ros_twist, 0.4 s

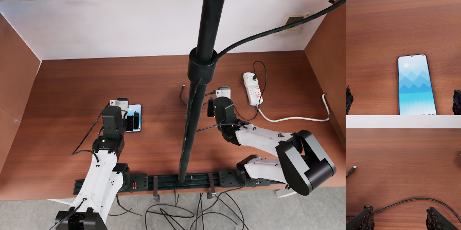R 324 -167 145, 91 -5 -41, -5 -100 2, 45. L 265 241 155, 84 2 -54, -5 -99 -12, 88. Camera -174 41 881, 50 -1 -87, -4 -100 -1

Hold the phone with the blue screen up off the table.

right_twist: {linear: {x: 0.092, y: 0.072, z: -0.038}, angular: {x: 0.05, y: 0.28, z: -0.18}}
right_gripper: {position: 0.044}
left_twist: {linear: {x: 0.031, y: -0.005, z: -0.032}, angular: {x: -0.05, y: 0.47, z: 0.04}}
left_gripper: {position: 0.088}
